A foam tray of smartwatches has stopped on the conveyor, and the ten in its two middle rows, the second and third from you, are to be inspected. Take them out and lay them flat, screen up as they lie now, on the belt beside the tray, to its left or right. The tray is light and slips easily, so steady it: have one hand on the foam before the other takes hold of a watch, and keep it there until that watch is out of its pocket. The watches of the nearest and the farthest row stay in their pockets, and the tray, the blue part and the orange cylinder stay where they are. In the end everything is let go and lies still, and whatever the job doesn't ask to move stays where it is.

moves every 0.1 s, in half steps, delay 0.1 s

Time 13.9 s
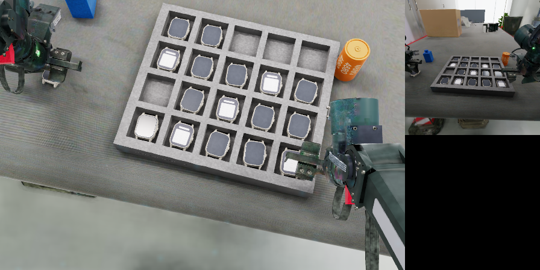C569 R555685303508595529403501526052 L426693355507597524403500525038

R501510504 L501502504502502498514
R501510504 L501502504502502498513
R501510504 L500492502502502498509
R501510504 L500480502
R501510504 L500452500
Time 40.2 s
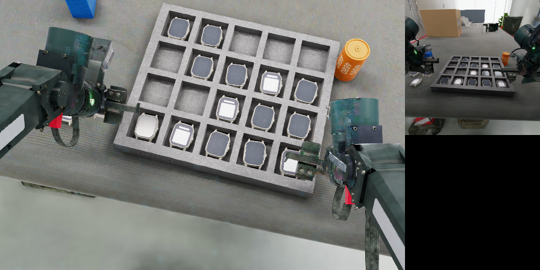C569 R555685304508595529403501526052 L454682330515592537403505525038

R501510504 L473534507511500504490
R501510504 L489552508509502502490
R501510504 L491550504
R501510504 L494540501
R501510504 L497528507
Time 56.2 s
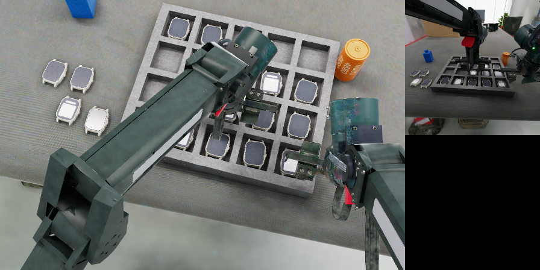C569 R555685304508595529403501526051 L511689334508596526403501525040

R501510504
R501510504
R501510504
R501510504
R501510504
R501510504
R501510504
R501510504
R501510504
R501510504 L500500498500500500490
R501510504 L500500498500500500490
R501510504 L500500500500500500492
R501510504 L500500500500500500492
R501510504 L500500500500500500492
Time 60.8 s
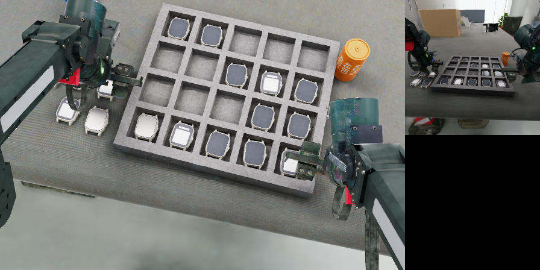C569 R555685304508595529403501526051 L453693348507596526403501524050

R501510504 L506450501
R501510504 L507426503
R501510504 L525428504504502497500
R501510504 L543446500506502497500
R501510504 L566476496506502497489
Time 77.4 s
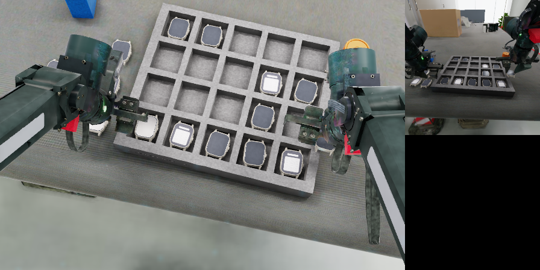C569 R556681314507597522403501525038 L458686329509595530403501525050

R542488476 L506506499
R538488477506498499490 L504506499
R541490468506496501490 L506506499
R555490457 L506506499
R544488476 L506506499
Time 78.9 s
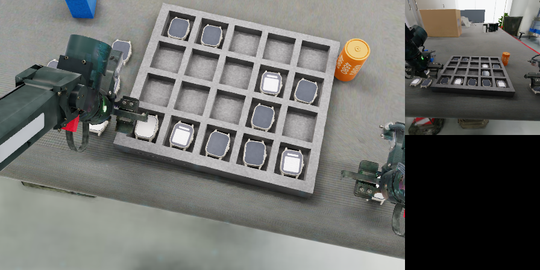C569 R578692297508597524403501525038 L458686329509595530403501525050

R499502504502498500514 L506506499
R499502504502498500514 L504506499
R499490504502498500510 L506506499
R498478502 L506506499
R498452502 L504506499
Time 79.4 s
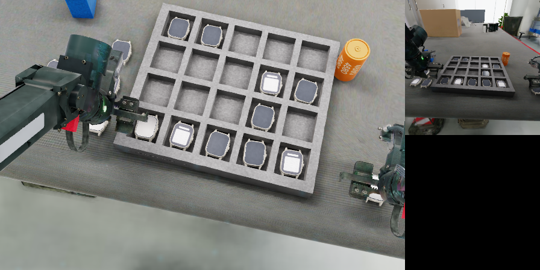C569 R577693296507597523403502525050 L458686329509595530403501525050

R499428506 L506506499
R491426516 L506506499
R484440523504500499500 L504506499
R467466541504500501490 L506506499
R457480557506500501490 L506506499
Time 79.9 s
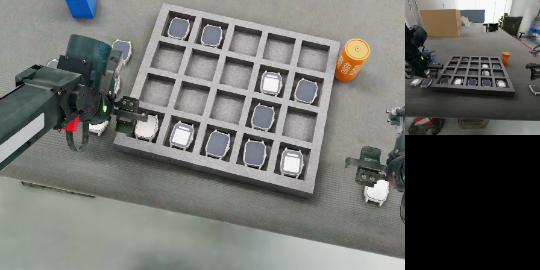C569 R575679301508596526403501524047 L458686329509595530403501525050

R466494547506500499494 L506506499
R467500543 L504506499
R463496555506504499500 L504506499
R457496565508502499500 L506506499
R453498564508502499500 L506506499
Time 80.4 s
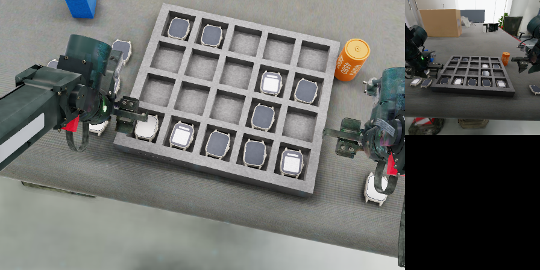C569 R566679315508595530403501524041 L458686329509595530403501525050

R457498563506502499500 L506506499
R459498562506502499500 L506506499
R459498562506502499500 L506506499
R456500561506502499500 L504506499
R459500554 L506506499
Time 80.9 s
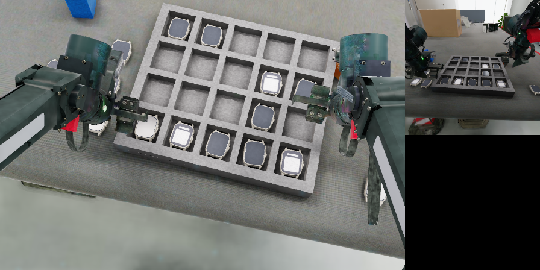C569 R556679331509593536403501524041 L458686329509595530403501525050

R474500533502502500500 L506506499
R482504526502502500500 L506506499
R485504527 L506506499
R481506528504502497500 L506506499
R479506520 L504506499
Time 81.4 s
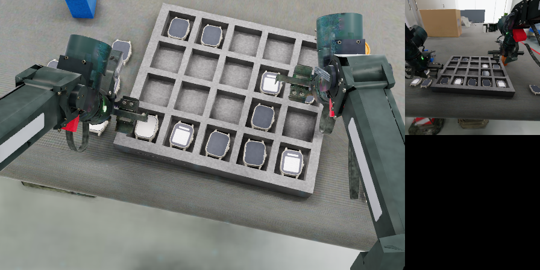C569 R551680339510592538403501524041 L458686329509595530403501525050

R484504515 L504506499
R494506511 L506506499
R497510507 L506506499
R495514507 L506506499
R493512507502502500500 L504506499
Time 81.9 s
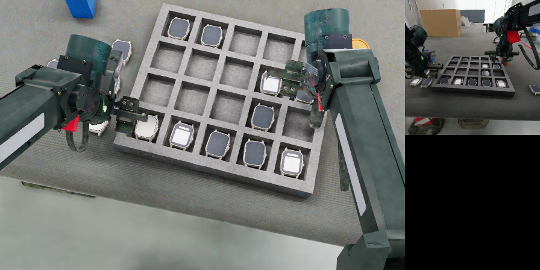C569 R549682341510592538403501524041 L458686329509595530403501525050

R493508505 L504506499
R495506505 L506506499
R497506505 L506506499
R499506504 L506506499
R499502504 L506506499
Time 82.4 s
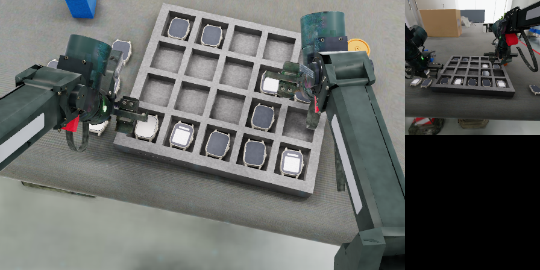C569 R549684342511592538403501524041 L458686329509595530403501525050

R498502502 L506506499
L506506499
L506506499
R498498502 L504506499
L506506499
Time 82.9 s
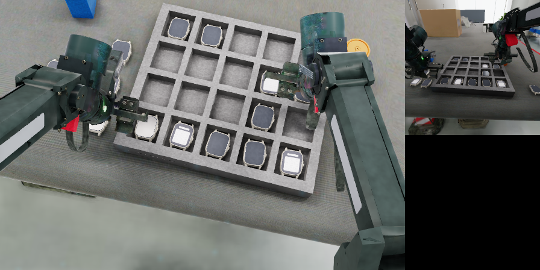C569 R549684342511592538403501524041 L458686329509595530403501525050

L506506499
L504506499
L506506499
L506506499
R500502502 L506506499
R503506504 L506506499
R502512502 L504506499
R502516502 L506506499
R502518500 L506506499
R502516502 L506506499
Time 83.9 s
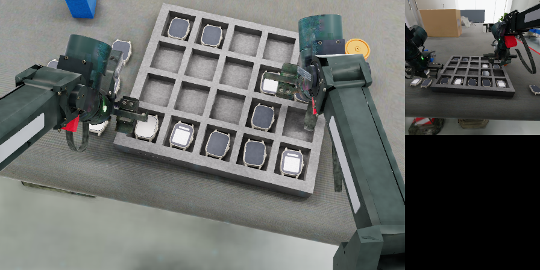C569 R548686342511591539403501525041 L458686329509595530403501525050

R502514500 L504506499
R502510500 L504506499
R502508500 L506506499
R502508498 L506506499
R502506500 L506506499
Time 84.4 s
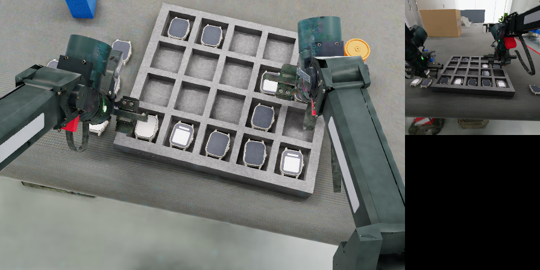C569 R548687342511591539403501525041 L458686329509595530403501525050

R502504500 L506506499
L506506499
L506506499
L506506499
L504506499
L506506499
L506506499
R500502500 L506506499
L506506499
R500502500500500500489 L506506499
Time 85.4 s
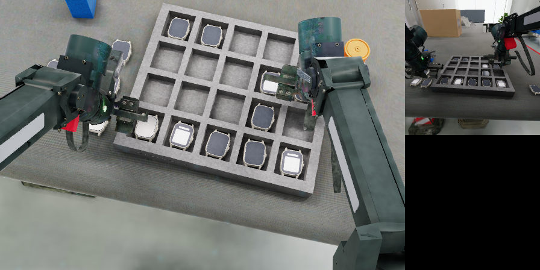C569 R549688342511592539403501525041 L458686329509595530403501525050

R500502500500500500489 L506506499
R500502500500500500492 L506506499
R500500500500500500493 L504506499
R500502500500500500493 L504506499
R500492500 L506506499
R500482500 L506506499
R500462500 L506506499
R500446500 L506506499
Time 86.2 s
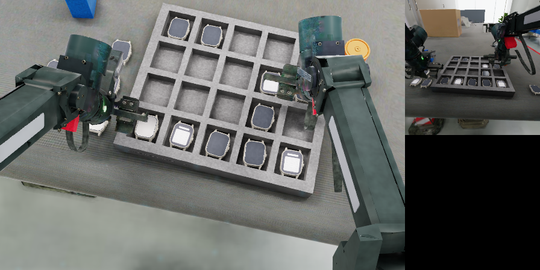C569 R549685342511592538403501525038 L458686329509595530403501525050

R507456493 L506506499
R515476483 L506506499
R535488467 L506506499
R552482464 L506506499
R543478480508500501490 L506506499
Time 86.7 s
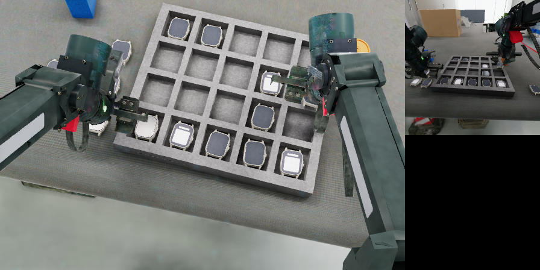C569 R554682335511593535403502525038 L458686329509595530403501525050

R543480480508498501490 L504506499
R543484468506498501490 L506506499
R551484458 L506506499
R543480478506500501490 L506506499
R539482479506498501490 L504506499
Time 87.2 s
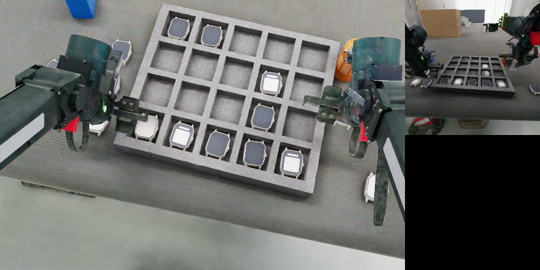C569 R567680327512592537404502526038 L458686329509595530403501525050

R541486468504496501490 L506506499
R551486458 L506506499
R542484476 L506506499
R537494479 L506506499
R536506473506496501490 L506506499
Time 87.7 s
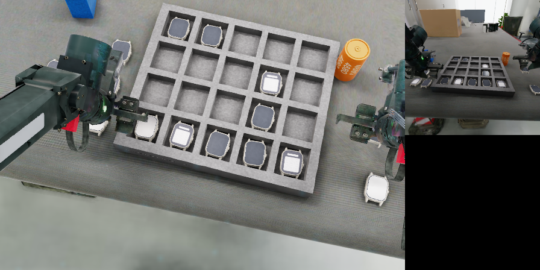C569 R577681319512592537403502526038 L458686329509595530403501525050

R528504477 L506506499
R523522490 L506506499
R510542500506498499490 L506506499
R502534502 L506506499
R499524504 L504506499
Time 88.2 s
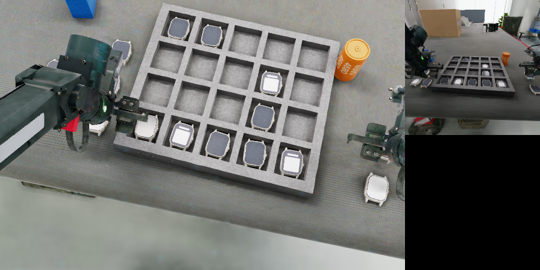C569 R582690314512592537403502525038 L458686329509595530403501525050

R499516508 L504506499
R497514507 L506506499
R496510503 L506506499
R497500505502498502514 L506506499
R497500505502498502514 L506506499
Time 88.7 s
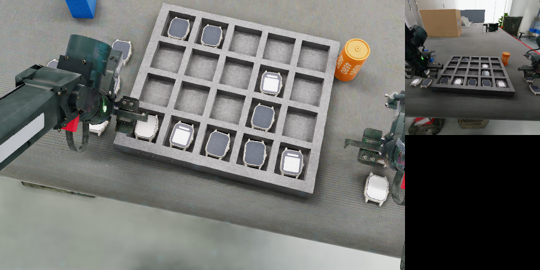C569 R582692314512592538403502525041 L458686329509595530403501525050

R496490503502498502510 L504506499
R496476503 L504506499
R496450501 L506506499
R494424503 L506506499
R481424510 L504506499
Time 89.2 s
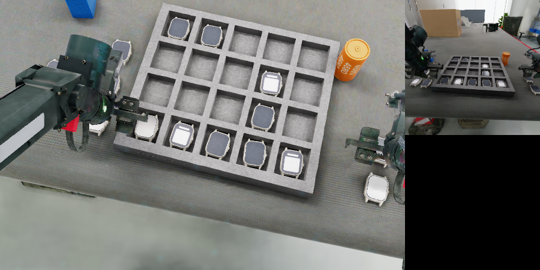C569 R582687314512592538403502525050 L458686329509595530403501525050

R465442510500500502500 L506506499
R439472513495500505490 L506506499
R424484516495500505490 L504506499
R436492516496502503494 L506506499
R437498512494504503500 L506506499
